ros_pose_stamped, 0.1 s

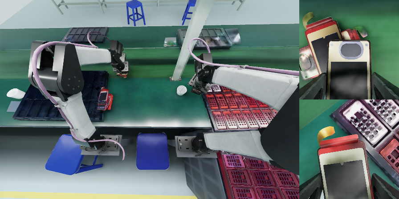R 329 -313 96, 35 -40 -85, -66 -75 8, 59. L 502 194 52, 48 3 -88, 2 -100 -2, 54. Camera 22 -20 558, 41 3 -91, 2 -100 -2
right_pose: {position: {x: 0.3287, y: -0.3128, z: 0.0959}, orientation: {x: 0.902, y: -0.332, z: 0.241, w: 0.131}}
right_gripper: {position: 0.0595}
left_pose: {position: {x: 0.5025, y: 0.1938, z: 0.0520}, orientation: {x: -0.969, y: -0.005, z: -0.246, w: 0.013}}
left_gripper: {position: 0.0536}

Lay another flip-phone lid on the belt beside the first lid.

right_pose: {position: {x: 0.3248, y: -0.2808, z: 0.1067}, orientation: {x: 0.912, y: -0.300, z: 0.257, w: 0.114}}
right_gripper: {position: 0.0384}
left_pose: {position: {x: 0.5029, y: 0.1750, z: 0.0747}, orientation: {x: -0.958, y: 0.054, z: -0.280, w: -0.015}}
left_gripper: {position: 0.0379}
